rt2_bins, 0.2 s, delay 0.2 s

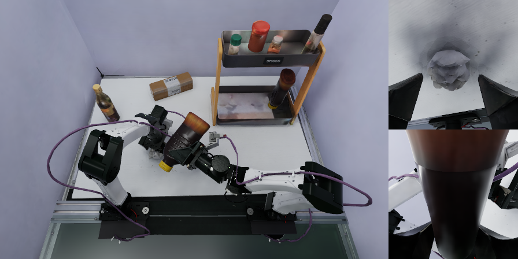R 168 85 225, 65 76 -3, 27 -26 -93, 55. L 270 192 26, 15 -7 -99, -41 -91 0, 95. Camera -161 19 949, 51 0 -86, 0 -100 0

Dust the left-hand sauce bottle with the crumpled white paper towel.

0 128 128 128 128 128 128 215 128 128 128 128 128 128 0
